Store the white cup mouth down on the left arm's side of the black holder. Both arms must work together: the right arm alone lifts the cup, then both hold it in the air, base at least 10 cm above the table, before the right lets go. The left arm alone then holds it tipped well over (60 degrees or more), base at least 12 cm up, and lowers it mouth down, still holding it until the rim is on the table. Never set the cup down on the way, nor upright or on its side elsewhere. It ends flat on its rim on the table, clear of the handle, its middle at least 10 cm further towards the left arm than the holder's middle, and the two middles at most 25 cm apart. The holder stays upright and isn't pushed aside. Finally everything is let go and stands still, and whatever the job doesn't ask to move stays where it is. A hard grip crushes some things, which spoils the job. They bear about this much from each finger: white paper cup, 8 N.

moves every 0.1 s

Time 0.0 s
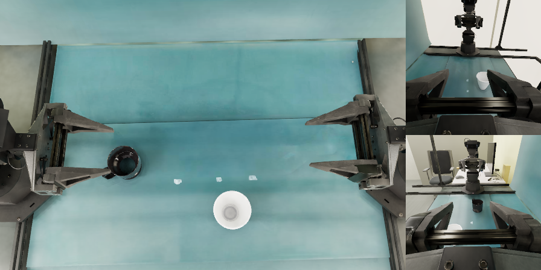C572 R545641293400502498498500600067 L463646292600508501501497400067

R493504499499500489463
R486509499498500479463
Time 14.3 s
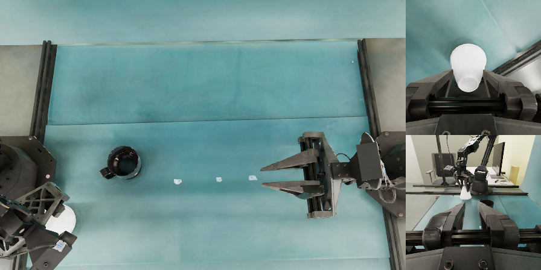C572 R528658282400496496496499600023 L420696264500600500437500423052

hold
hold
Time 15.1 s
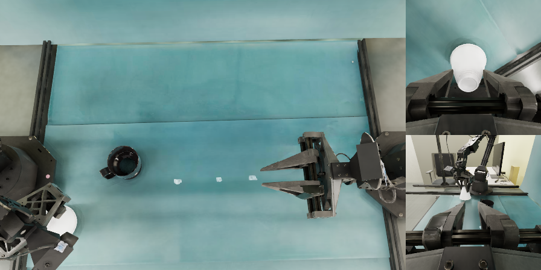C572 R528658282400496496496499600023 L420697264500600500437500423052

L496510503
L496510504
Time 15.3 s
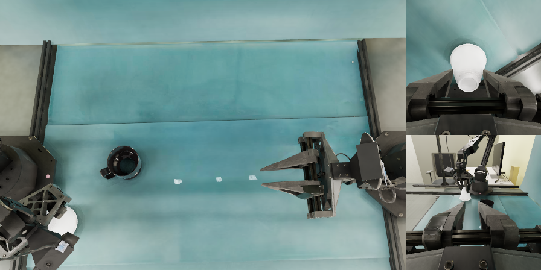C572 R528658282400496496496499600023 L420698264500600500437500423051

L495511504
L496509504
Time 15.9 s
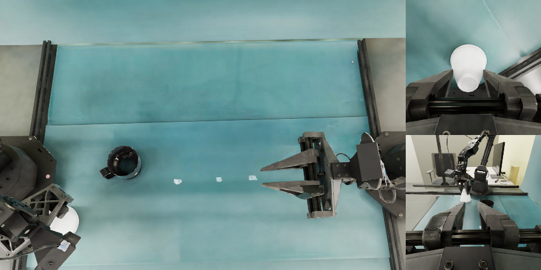C572 R528658282400496496496499600023 L420701264501600500437500423052

L500500500500500500500
L500500500
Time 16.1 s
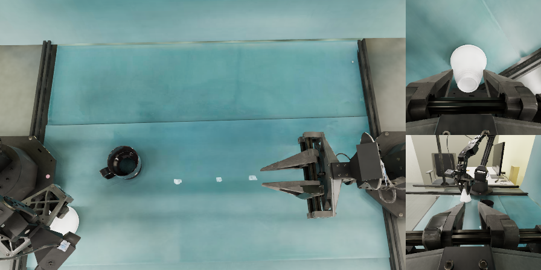C572 R528658282400496496496499600023 L420702264501600500437500423052

L499500500
hold
L499500501500500500515
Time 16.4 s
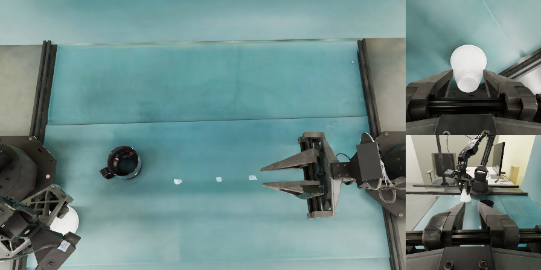C572 R528658282400496496496499600023 L420702264501600500437500423054

L499500501500500500515
L499500501500500500509
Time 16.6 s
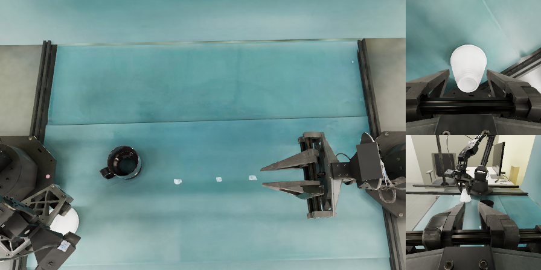C572 R528658282400496496496499600023 L420702264501600500437500423065

hold
hold
hold
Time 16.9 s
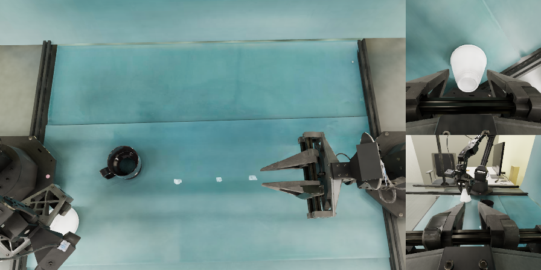C572 R528658282400496496496499600023 L420701264501600500437500423066

L499479500
L499458500
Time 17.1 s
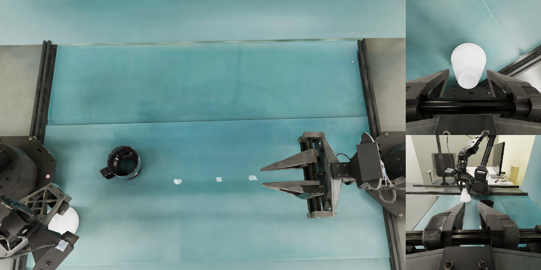C572 R528658282400496496496499600023 L420698264501600500437500423066

L500441500
L501435499
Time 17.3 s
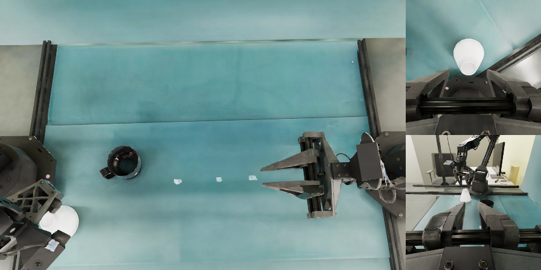C572 R528658282400496496496499600023 L420687264501600500437500423066

L501456499
L501479499
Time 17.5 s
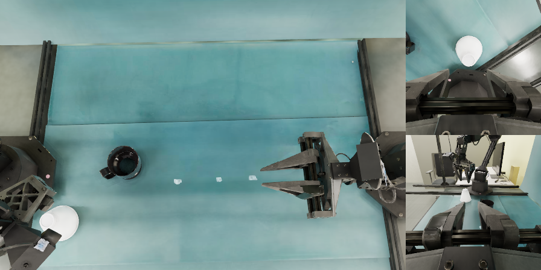C572 R528658282400496496496499600023 L419680264501600500437500423066

L501494499
L501497499
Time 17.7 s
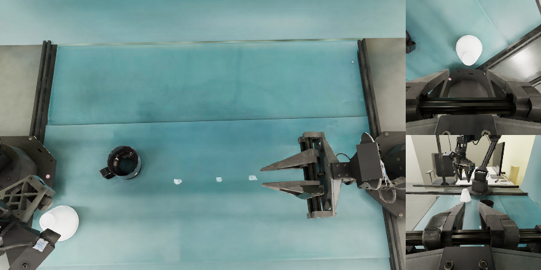C572 R528658282400496496496499600023 L419680264500600500437500423066

L501498499
L502498499
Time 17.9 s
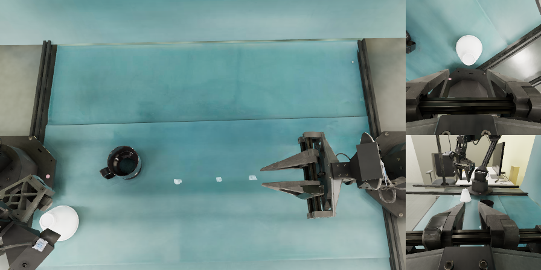C572 R528658282400496496496499600023 L419679264501600500437500423066

L502498499
hold
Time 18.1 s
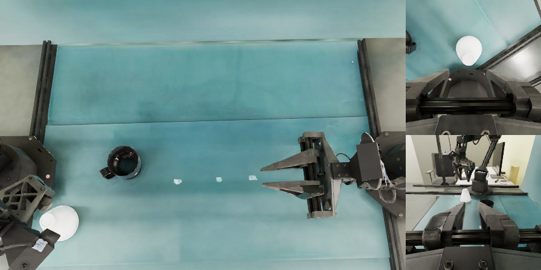C572 R528658282400496496496499600023 L420679264501600500437500423066

hold
hold
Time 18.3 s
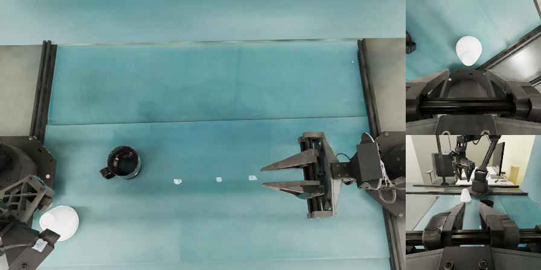C572 R528658282400496496496499600023 L420679264501600500437500423066

hold
hold
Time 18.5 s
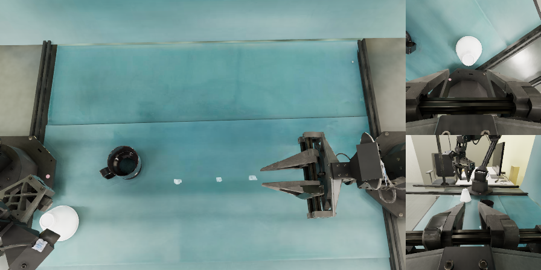C572 R528658282400496496496499600023 L420679264501600500437500423066

hold
hold
